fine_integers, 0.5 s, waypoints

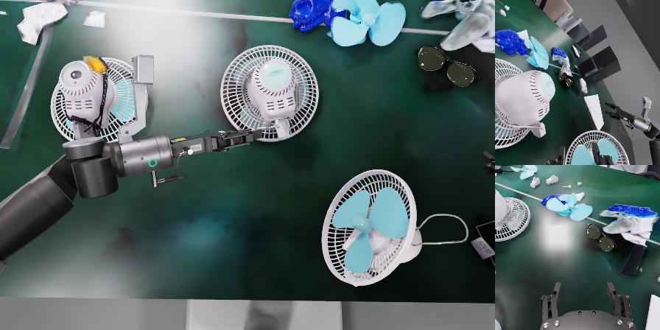R 371 -425 162, 76 30 -57, 38 -93 1, 70. L 394 24 183, 29 -91 -30, -40 -40 82, 43. Camera 147 -4 851, 27 4 -96, 1 -100 -4
37077,-42528,16172,-25956,-5159,-13615,7040,39414,2432,18269,19019,-2064,5750,4348

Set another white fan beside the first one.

37077,-42527,16172,-25956,-5159,-13615,7040,28771,-6565,19050,18299,-4241,6057,4270
